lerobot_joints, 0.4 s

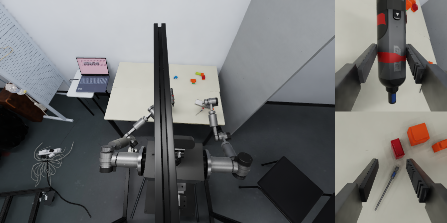R joints 148 -93 -100 -54 -4 88 28, 615 -278 77, 43 -13 -89, -34 -94 -2, 35. L joints -117 -98 133 -76 -7 43 -56, 641 27 126, 66 -55 -52, -12 -75 65, 35. Camera -159 28 1338, 48 2 -87, 5 -100 0
{"right_j1.pos": 148.2, "right_j2.pos": -92.6, "right_j3.pos": -99.7, "right_j4.pos": -54.0, "right_j5.pos": -4.4, "right_j6.pos": 87.9, "right_j7.pos": 27.8, "right_grip.pos": 38, "left_j1.pos": -116.9, "left_j2.pos": -97.5, "left_j3.pos": 133.3, "left_j4.pos": -76.3, "left_j5.pos": -6.9, "left_j6.pos": 42.7, "left_j7.pos": -56.4, "left_grip.pos": 38}

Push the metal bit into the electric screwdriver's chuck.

{"right_j1.pos": 151.4, "right_j2.pos": -97.2, "right_j3.pos": -96.0, "right_j4.pos": -44.2, "right_j5.pos": -9.8, "right_j6.pos": 90.5, "right_j7.pos": 47.7, "right_grip.pos": 39, "left_j1.pos": -116.9, "left_j2.pos": -97.7, "left_j3.pos": 133.3, "left_j4.pos": -76.3, "left_j5.pos": -6.9, "left_j6.pos": 42.7, "left_j7.pos": -56.5, "left_grip.pos": 0}
